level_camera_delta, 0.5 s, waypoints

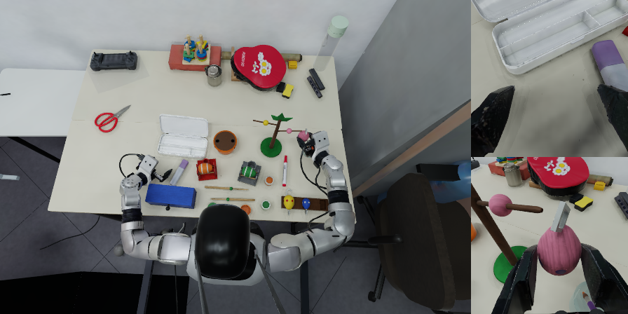R 253 866 409, -41 35 85, 90 2 43, 40. L -298 968 334, 44 58 68, 81 7 -58, 83. Camera 1004, 0 94 35, 100 0 0

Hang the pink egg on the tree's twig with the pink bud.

R496496502502499501460 L500500500
